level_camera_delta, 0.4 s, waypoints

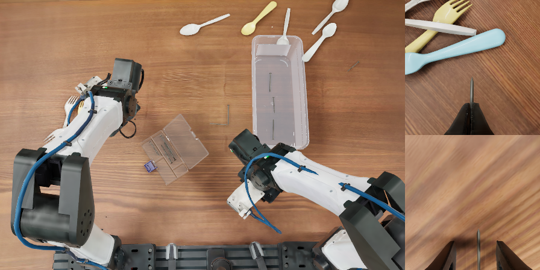R 135 887 146, -1 100 0, -74 -1 68, 32. L -238 828 314, -38 89 24, 64 7 76, 1. Camera 901, -1 95 30, 100 1 0

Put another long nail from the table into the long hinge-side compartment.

R501504499499500498501 L605496444511523503499
